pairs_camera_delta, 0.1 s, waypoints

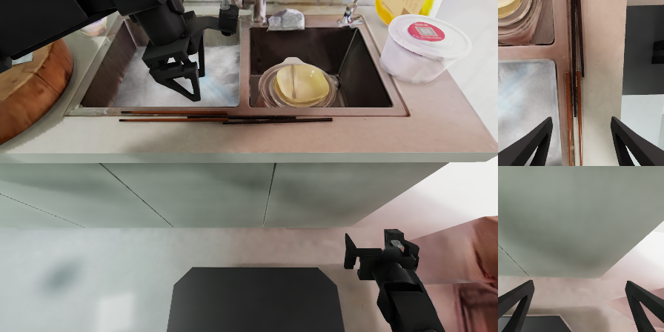R 293 176 539, 9 -45 89, 99 -6 -13, 99. L -94 -148 396, 24 49 84, -2 87 -50, 61. Base. Camera 377, 0 -50 -87

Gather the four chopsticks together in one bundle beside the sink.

R: position x=-1 y=+0 z=+0 rotation rx=+0.2 ry=+0.3 rz=+0.0 | L: position x=+0 y=+0 z=+0 rotation rx=+0.7 ry=+0.7 rz=+0.0 grip=-1 | base forward=+10 left=-1 turn_left=-0.5
